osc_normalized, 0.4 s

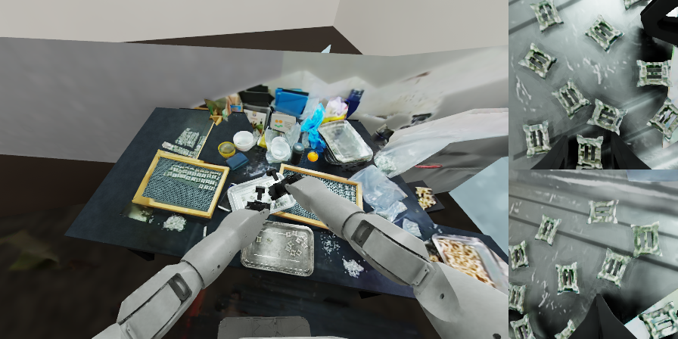R 675 -28 38, 26 45 -85, 57 -79 -23, 0. L 592 30 34, 47 -6 -88, -13 -99 0, 32. Base. Camera 160 62 943, 59 -1 -81, -1 -100 1

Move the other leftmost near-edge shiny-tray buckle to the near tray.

[-0.001, 0.001, 0.005, 0.000, 0.000, 0.000, 1.00, 0.000, -0.014, -0.002, -0.004, -0.007, -0.004, 0.78, 0.000, 0.000, 0.000]
